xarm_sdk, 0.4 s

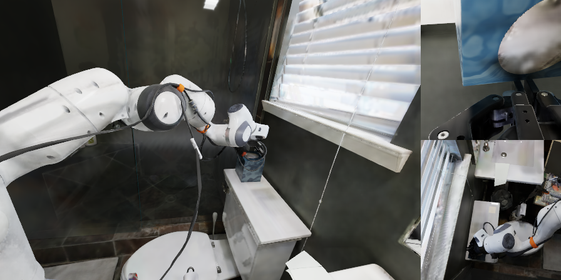R 641 -660 165, 34 -58 -74, 93 31 19, 8. Camera -182 -355 558, 93 -2 -38, 1 -100 8
arm.set_servo_cartesian([641.4, -659.8, 165.3, 165.9, 40.1, 99.0])
arm.set_gripper_position(78)

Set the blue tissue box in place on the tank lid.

arm.set_servo_cartesian([632.9, -653.5, 163.8, 166.7, 39.9, 98.7])
arm.set_gripper_position(80)
